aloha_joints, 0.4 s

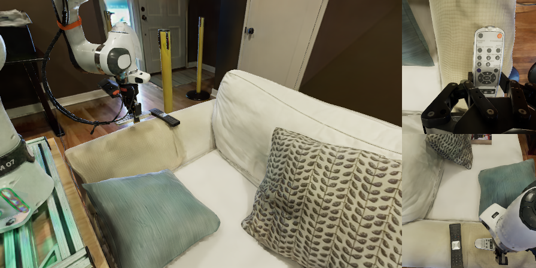R joints 36 30 -1 -136 0 167 35, 406 284 397, 1 1 -100, -1 100 1, 47. Camera 114 -491 843, 56 61 -56, 76 -65 5
[0.626, 0.516, -0.016, -2.371, -0.008, 2.909, 0.604, 0.56]

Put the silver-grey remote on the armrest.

[0.656, 0.597, -0.027, -2.330, 0.002, 2.927, 0.642, 0.09]
